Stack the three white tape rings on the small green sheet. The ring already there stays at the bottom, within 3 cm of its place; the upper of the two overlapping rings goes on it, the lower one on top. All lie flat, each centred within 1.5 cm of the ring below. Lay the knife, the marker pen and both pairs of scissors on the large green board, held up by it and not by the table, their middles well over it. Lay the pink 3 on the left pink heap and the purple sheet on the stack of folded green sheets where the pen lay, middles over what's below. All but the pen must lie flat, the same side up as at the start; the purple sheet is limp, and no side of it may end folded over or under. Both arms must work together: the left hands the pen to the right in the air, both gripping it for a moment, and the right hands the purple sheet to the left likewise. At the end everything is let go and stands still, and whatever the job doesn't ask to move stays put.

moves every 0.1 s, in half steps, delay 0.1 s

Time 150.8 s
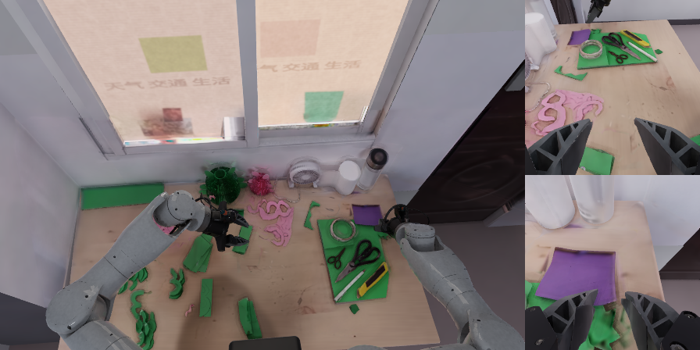C561 R608801373498579562600500503031e620717263 L488766347571571500501500400044e394720284

R498504498
hold
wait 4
R499512520
R500526540500504500500
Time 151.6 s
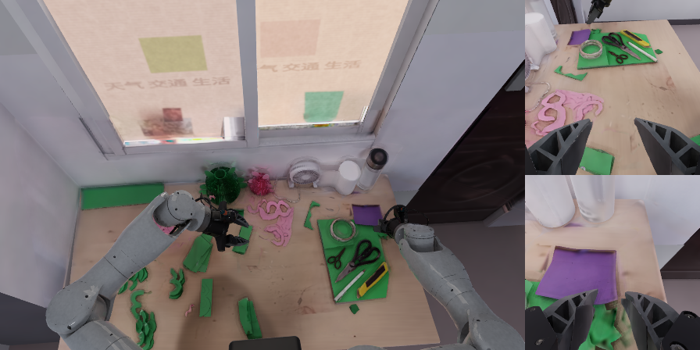C561 R608803373498579562600500503031e619718264 L488766347571571500501500400044e394720284

R498526546
R500524542
R500518530500502500500
R501516518
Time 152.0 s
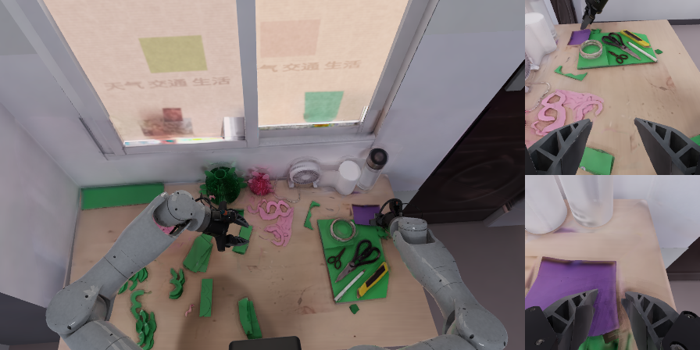C561 R607808381499579562600500501031e616724270 L488766347571571500501500400044e394720284

R501518510
R502520506
R500512502
R502504498
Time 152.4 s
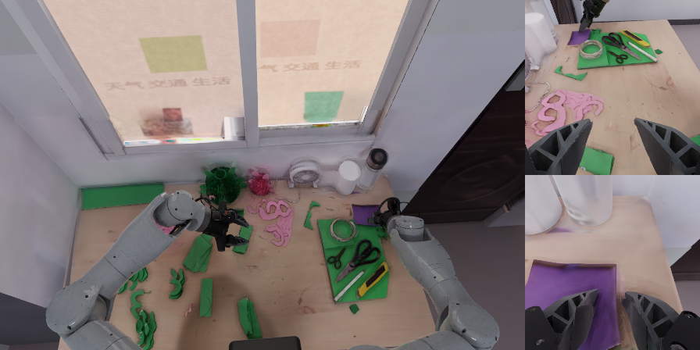C561 R607811383500579562600500500031e614727272 L488766347571571500501500400044e394720284

R502502498500500500468
R500504498500500500468
R502504498500500500483
R502502498498500500492
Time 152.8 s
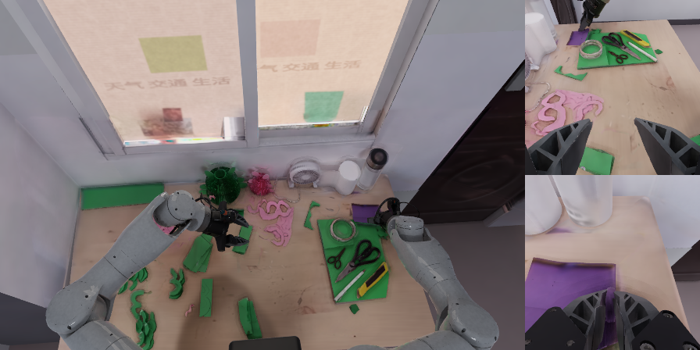C561 R607811383500578562600500500009e614727273 L488766347571571500501500400044e394720284

R502502498498500500492
R500502500500500500492
R500488500
R500476500
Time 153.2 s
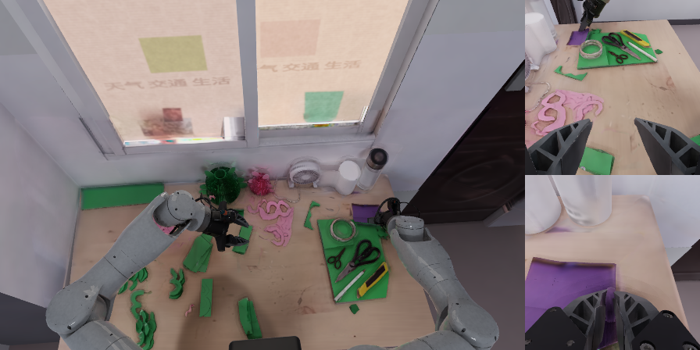C561 R607811383500579562600500500009e614727272 L488766347571571500501500400044e394720284

R500452502
R500432506
R502410508
R500400506
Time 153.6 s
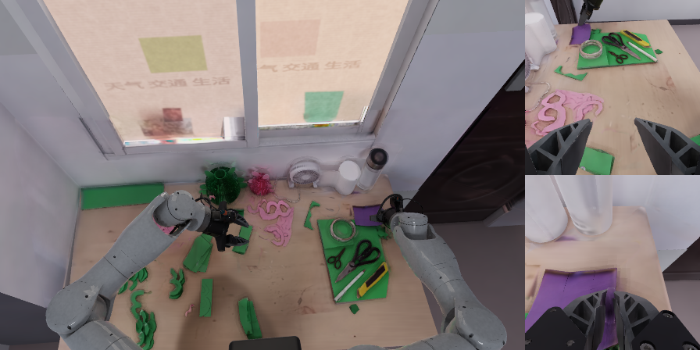C561 R607803382500580560600500500009e616723270 L488766347571571500501500400044e394720284

R500394508
R500394508
R502402508
R502412508
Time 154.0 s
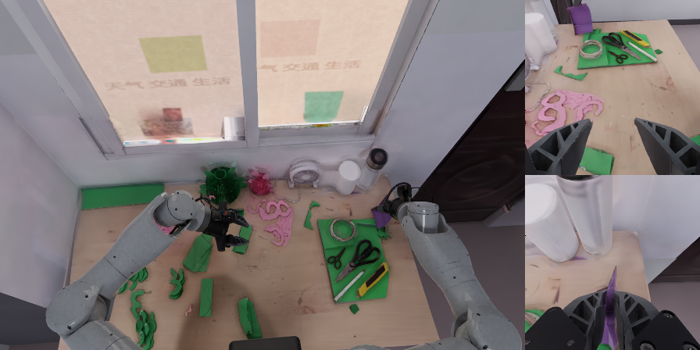C561 R607784382500580560600500500009e618717267 L488766347571571500501500400044e394720284

R500448506e502500496
R500478506
hold
hold
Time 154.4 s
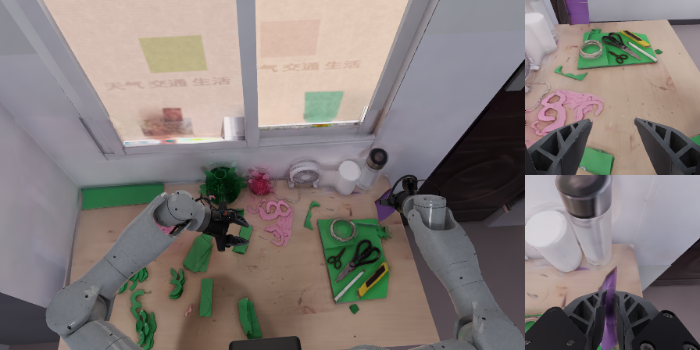C561 R608775383500579561600500500009e619716266 L488766347571571500501500400044e394720284

R498496502
R498496502
hold
hold
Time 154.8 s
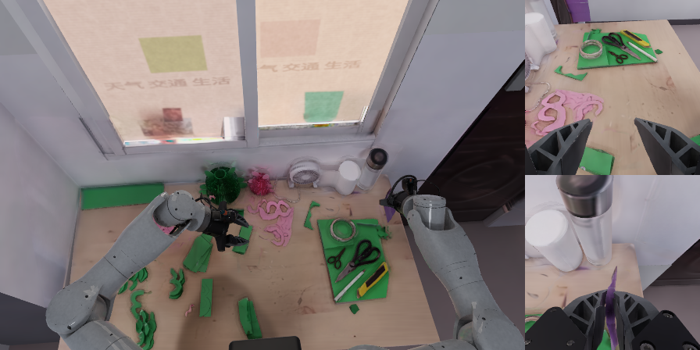C561 R607775383500579562600500500009e619716266 L488766347571571500501500400044e394720284

hold
hold
hold
hold
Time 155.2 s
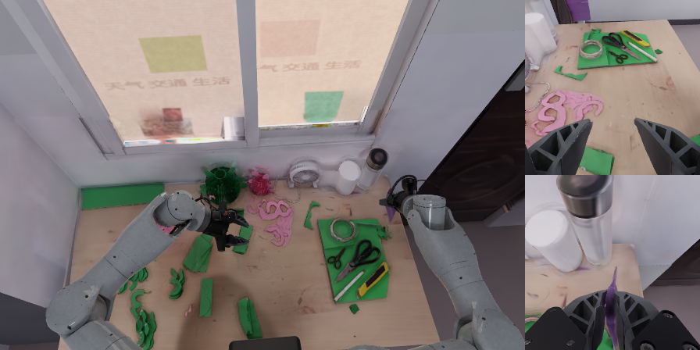C561 R607775383500579562600500500009e619716266 L488766347571571500501500400044e394720284

hold
hold
hold
hold
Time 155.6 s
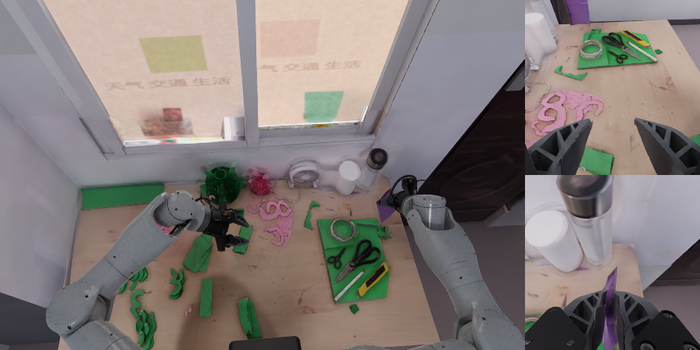C561 R607775383500579562600500500009e619716266 L488766347571571500501500400044e394720284

hold
hold
hold
hold
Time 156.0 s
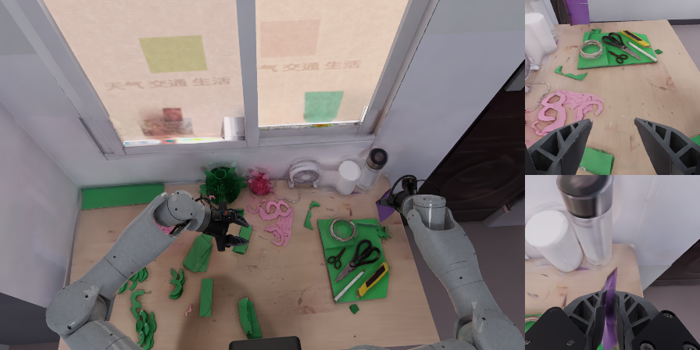C561 R607775383500579562600500500009e619716266 L488766347571571500501500400044e394720284

hold
hold
hold
hold
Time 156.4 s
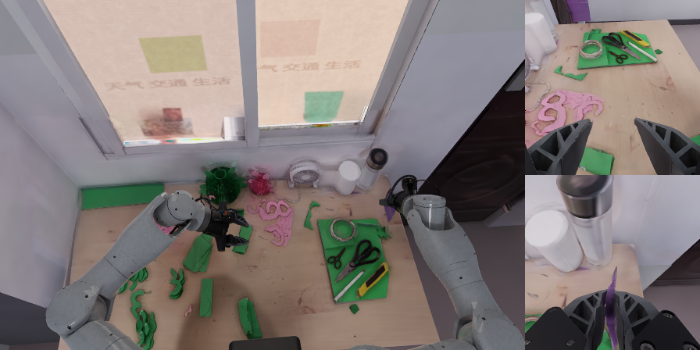C561 R607775383500579562600500500009e619716266 L488766347571571500501500400044e394720284

hold
hold
hold
hold
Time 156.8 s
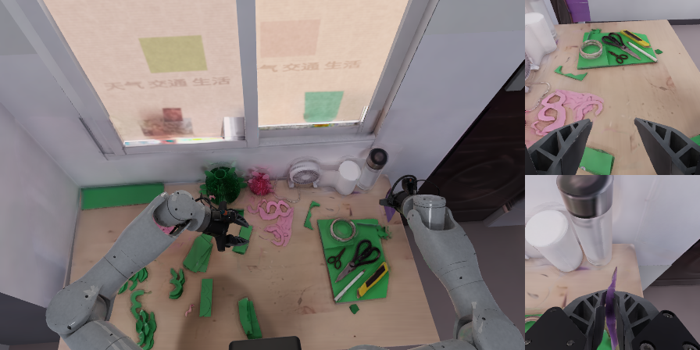C561 R607775383500579562600500500009e619716266 L488766347571571500501500400044e394720284

hold
hold
hold
hold
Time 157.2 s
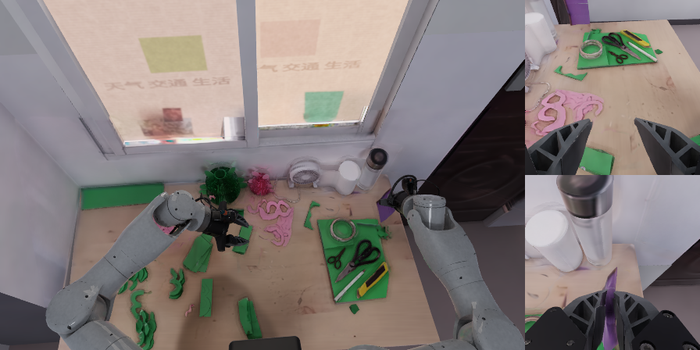C561 R607775383500579562600500500009e619716266 L488766347571571500501500400044e394720284

hold
hold
hold
hold
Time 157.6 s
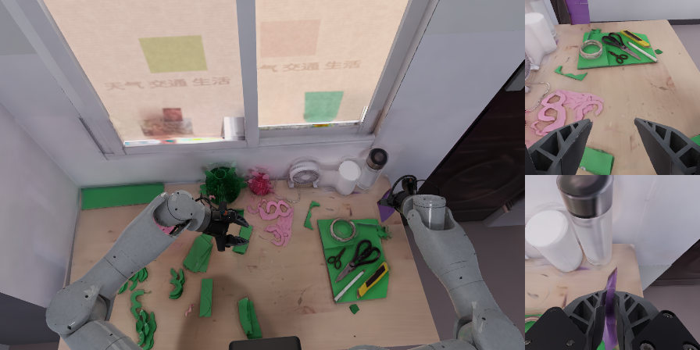C561 R607775383500579562600500500009e619716266 L488766347571571500501500400044e394720284

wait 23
R472496491500494500492
R443494481500486500492
R451496483500488500492
R453498483500488500492
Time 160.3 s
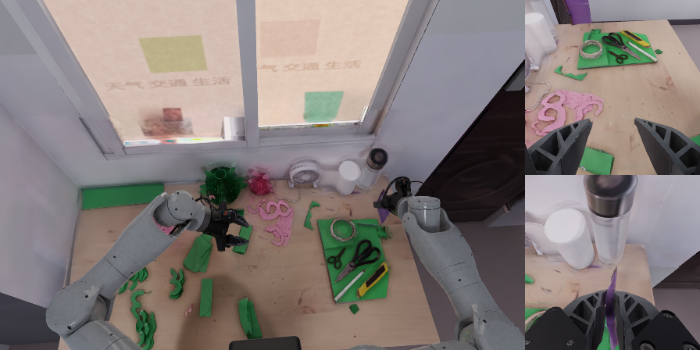C561 R600774381496579562600500506009e619715265 L488766347571571500501500400044e394720284

R441496479500482500492
R431496476500478500492
R455500482498486498492
R455502482498488500492
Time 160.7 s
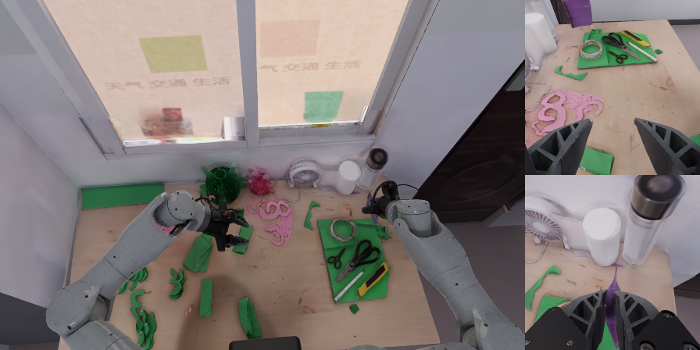C561 R589772377489578561598500518009e620714264 L488766347571571500501500400044e394720284

R441498479500482500492
R429498476500478500492
R455500482498486500492
R453500483498488500492
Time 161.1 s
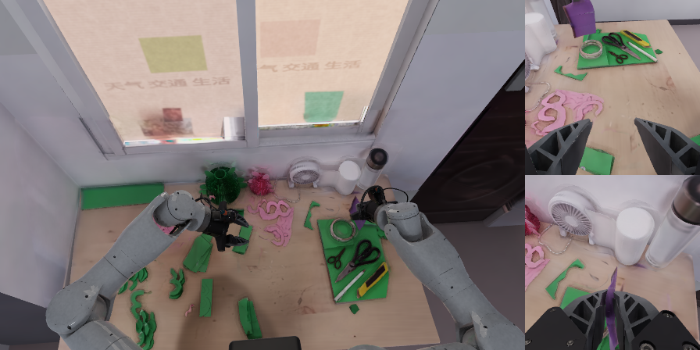C561 R577772373482579559596500529009e620714264 L488766347571571500501500400044e394720284

R439496481500482500492
R427496476500478500492
R453498483500486500492
R451498483500486500492
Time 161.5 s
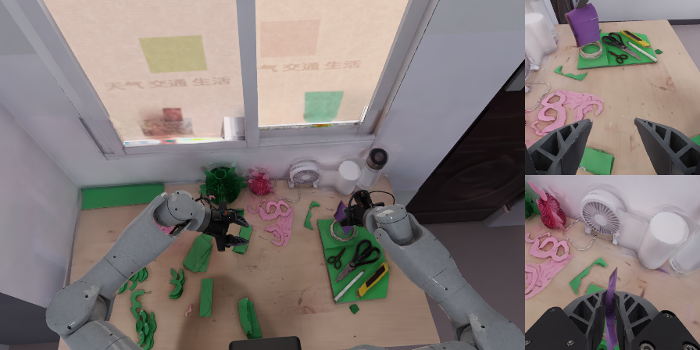C561 R566771370475579556591500540009e619715265 L488766347571571500501500400044e394720284

R441498481500482500492
R427498476500480502492
R453500483500486500492
R453500483500486500492
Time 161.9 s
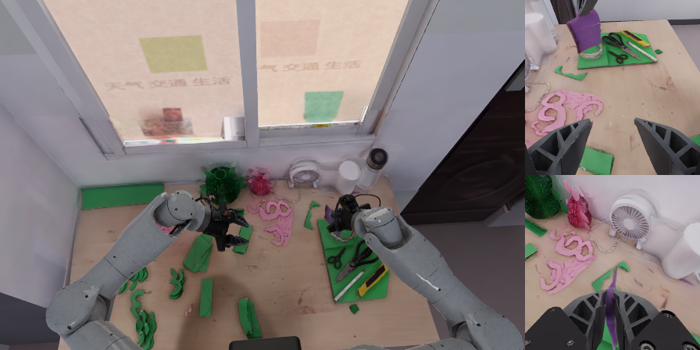C561 R554770366469579553586500551009e618717268 L488766347571571500501500400044e394720284

R439500481500482500492
R427498476500478500492
R451498483500486500492
R453498483500484502492
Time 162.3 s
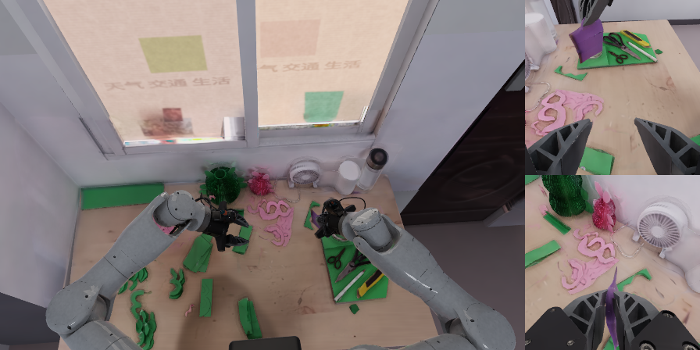C561 R543770362463579549579499561009e617719271 L488766347571571500501500400044e394720284

R441500479498478500492e491500526
R437500479498480500492e488498529
R437496483502476500492
R433498478500472500492
